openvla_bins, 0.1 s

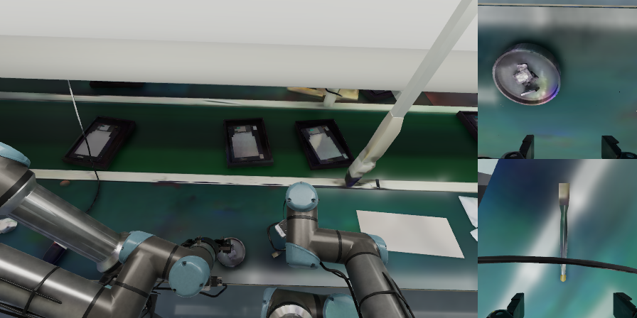R 224 243 866, 24 49 84, -49 -68 54, 88. L -90 263 815, 4 7 100, -100 1 4, 68. Camera 935, 2 -62 -78

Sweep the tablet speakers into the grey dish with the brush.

128 128 128 128 128 128 255 128 128 128 128 128 128 255
